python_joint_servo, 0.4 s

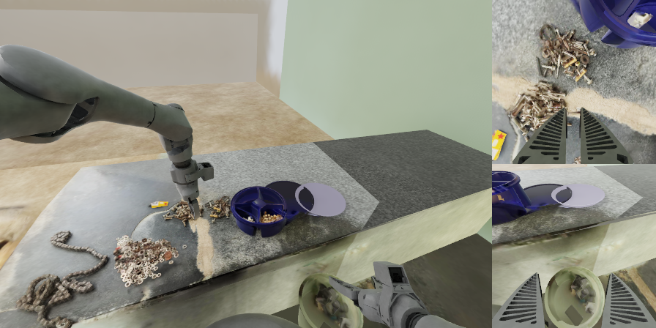R joints -99 -2 15 -151 6 -58 10, 352 -297 11, 71 1 -71, 1 -100 0, 119. L joints -56 24 138 -70 -81 49 -32, 580 225 57, 5 -1 -100, -83 -56 -3, 24. Base. Camera 39 24 638, 84 0 -55, 0 -100 0
right.servo_j([-1.731, -0.043, 0.256, -2.637, 0.108, -1.004, 0.167])
right.gripper.move(0.119)
left.servo_j([-0.974, 0.418, 2.404, -1.228, -1.415, 0.862, -0.555])
left.gripper.move(0.024)
base.move(0.000, 0.000, 0.000)

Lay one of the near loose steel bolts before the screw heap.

left.servo_j([-1.015, 0.233, 2.431, -1.381, -1.188, 0.662, -0.705])
left.gripper.move(0.021)
